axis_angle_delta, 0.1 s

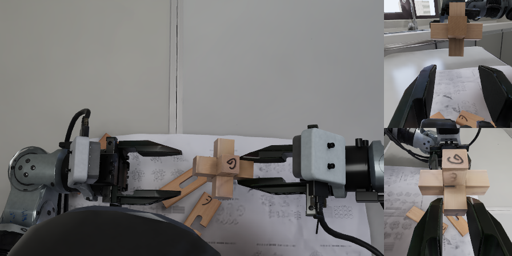R 247 -59 147, -8 94 -32, 99 11 8, 19. L 239 27 116, 9 -98 18, -99 -11 -10, 43. Camera 72 -23 737, 34 5 -94, 16 -99 0

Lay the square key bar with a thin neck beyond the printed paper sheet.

right rotation: -0.66 -0.10 0.75 0.1; gripper: 0.0
left position: 0.1 -0.9 0.1; rotation: 0.67 0.27 0.69 0.2; gripper: 4.2
